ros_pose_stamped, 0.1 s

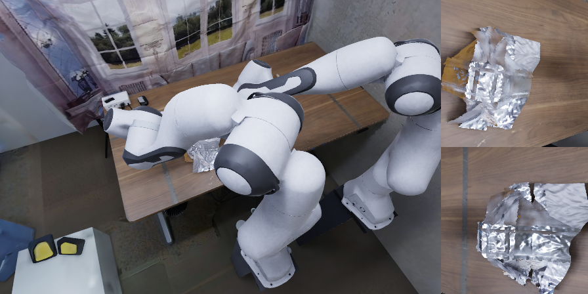R 463 206 244, -1 49 -87, -1 -87 -49, 28. L 446 423 252, -1 -60 -80, 0 -80 60, 28. Camera -74 467 1017, 48 -22 -85, -41 -91 0
right_pose: {position: {x: 0.4626, y: 0.2058, z: 0.2437}, orientation: {x: -0.968, y: 0.002, z: 0.005, w: 0.251}}
right_gripper: {position: 0.0280}
left_pose: {position: {x: 0.4457, y: 0.4234, z: 0.2525}, orientation: {x: 0.949, y: -0.001, z: -0.004, w: 0.315}}
left_gripper: {position: 0.0281}

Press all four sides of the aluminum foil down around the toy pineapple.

right_pose: {position: {x: 0.4711, y: 0.2117, z: 0.2151}, orientation: {x: -0.964, y: 0.001, z: 0.003, w: 0.266}}
right_gripper: {position: 0.0186}
left_pose: {position: {x: 0.4596, y: 0.3995, z: 0.2267}, orientation: {x: 0.934, y: -0.001, z: -0.005, w: 0.356}}
left_gripper: {position: 0.0196}
